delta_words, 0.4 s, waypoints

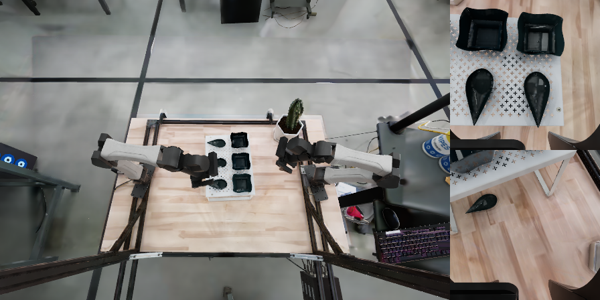R 297 914 316, -50 85 18, 35 0 94, 72. L -96 847 221, 52 85 -1, 7 -5 -100, 69. Camera 1051, 0 92 39, 100 0 0

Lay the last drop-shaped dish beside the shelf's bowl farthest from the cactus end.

R right 0 tipaway 0 open 1 L left 41 down 27 away 15 tipnear 2 ccw 1 tipright 16 open 1
